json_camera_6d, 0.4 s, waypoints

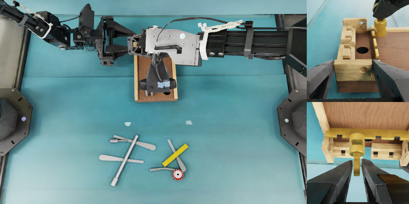R 14 -166 667, 5 -20 98, -100 3 6, 7. L -65 -192 717, 99 -1 14, 4 96 -28, 45. Camera 685, 0 -28 -96
{"right": {"position": [0.014, -0.166, 0.667], "rotation": [0.039, 0.980, 0.196, -0.998, 0.028, 0.057], "gripper": 0.007}, "left": {"position": [-0.065, -0.192, 0.717], "rotation": [0.133, -0.285, -0.949, 0.045, 0.959, -0.281], "gripper": 0.045}}

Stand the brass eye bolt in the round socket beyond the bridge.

{"right": {"position": [0.005, -0.179, 0.673], "rotation": [0.019, 0.953, 0.301, -1.000, 0.013, 0.022], "gripper": 0.000}, "left": {"position": [-0.066, -0.192, 0.717], "rotation": [0.140, -0.291, -0.947, 0.039, 0.957, -0.288], "gripper": 0.000}}
